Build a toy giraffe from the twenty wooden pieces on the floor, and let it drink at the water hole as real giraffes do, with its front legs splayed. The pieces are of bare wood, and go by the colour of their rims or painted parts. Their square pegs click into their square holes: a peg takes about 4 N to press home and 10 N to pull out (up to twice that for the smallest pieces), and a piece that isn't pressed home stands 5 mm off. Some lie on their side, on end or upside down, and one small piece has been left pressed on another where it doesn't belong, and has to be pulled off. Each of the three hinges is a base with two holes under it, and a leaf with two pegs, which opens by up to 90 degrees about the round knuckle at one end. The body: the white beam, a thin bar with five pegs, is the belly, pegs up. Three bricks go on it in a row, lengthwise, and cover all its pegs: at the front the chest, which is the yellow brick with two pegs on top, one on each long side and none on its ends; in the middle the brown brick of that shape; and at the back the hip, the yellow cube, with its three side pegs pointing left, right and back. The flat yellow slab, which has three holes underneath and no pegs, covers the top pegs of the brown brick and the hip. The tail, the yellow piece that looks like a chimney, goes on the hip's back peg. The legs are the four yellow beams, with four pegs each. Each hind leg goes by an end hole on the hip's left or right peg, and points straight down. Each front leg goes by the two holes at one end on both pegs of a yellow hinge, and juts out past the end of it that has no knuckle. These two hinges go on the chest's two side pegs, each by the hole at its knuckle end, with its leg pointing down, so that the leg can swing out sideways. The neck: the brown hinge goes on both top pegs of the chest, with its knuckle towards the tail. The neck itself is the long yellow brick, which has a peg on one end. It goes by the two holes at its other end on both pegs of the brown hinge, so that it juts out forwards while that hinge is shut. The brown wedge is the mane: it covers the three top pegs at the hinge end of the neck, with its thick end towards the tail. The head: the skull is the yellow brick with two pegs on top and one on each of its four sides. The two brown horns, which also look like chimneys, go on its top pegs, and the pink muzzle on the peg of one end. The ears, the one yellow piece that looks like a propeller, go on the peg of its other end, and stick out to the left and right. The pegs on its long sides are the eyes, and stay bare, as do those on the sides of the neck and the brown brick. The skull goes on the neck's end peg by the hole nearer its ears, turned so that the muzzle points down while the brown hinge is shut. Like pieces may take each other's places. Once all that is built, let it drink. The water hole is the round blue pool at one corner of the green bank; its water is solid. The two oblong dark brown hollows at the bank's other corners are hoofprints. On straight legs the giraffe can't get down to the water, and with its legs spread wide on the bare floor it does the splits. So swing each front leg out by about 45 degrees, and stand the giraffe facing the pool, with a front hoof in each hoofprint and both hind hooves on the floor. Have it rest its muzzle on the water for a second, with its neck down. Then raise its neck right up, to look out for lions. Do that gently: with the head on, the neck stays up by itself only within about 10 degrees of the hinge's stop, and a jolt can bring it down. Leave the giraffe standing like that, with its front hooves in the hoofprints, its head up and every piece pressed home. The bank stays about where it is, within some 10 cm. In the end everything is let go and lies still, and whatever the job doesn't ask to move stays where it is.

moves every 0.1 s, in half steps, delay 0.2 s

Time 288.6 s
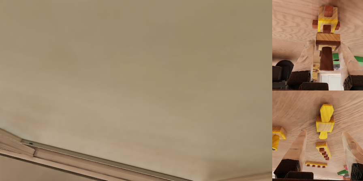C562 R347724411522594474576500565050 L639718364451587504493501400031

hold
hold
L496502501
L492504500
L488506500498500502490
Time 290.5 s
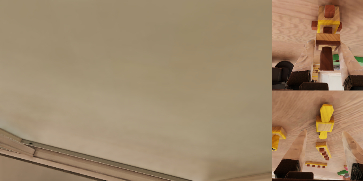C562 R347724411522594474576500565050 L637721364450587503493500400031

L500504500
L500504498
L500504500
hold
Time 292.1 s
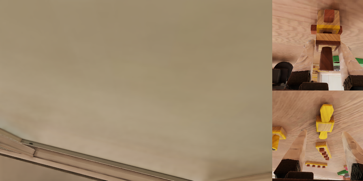C562 R347724411522594474576500565050 L636723364450587503493500400031

hold
L502506500
L502512500
L502512500500504498490
L500514500500506498490
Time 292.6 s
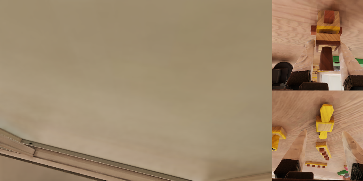C562 R347724411522594474576500565050 L636723364450587503494500400031

L500514500
L500510500
L500510500
L500510500
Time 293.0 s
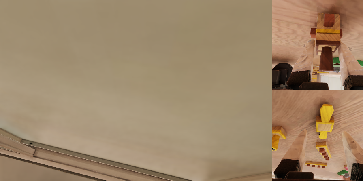C562 R347724411522594474576500565050 L636725364451587503494500400031

L500510500
L500510500
L500510500
L500510500
L500510500
L500510500
L500510500
L500510500
L500510500
L500510500
L500504500500502500519
L500498500500500500519
L506482497500500500515
L515464495
L523448492495504497500
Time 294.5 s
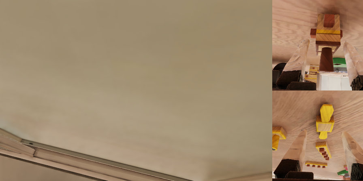C562 R347724411522594474576500565050 L636725364450587504494501400047

L526438489491508496500
L517454493485522495500
L511474494478536494500
L503488495476548492500
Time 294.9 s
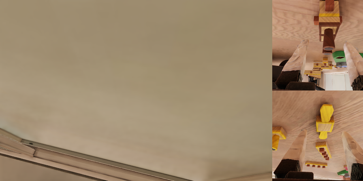C562 R347724411522594474576500565050 L639715364451587503487496401048

L499492496476550492500
L499492496474552493500
L499492496474552493500
L498492498476554492500
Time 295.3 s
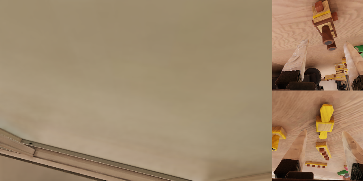C562 R347724411522594474576500565050 L640713364457590503455481413048

L498492498477554494500
L500492498478552494500
L500494498478552492500
L500494498478554492500
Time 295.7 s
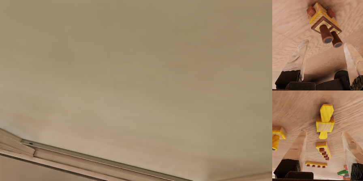C562 R347724411522594474576500565050 L639712364461592502425470442048

L498494500480554494500
L500494500482554493500
L500492498482554491500
L500492498482554491500
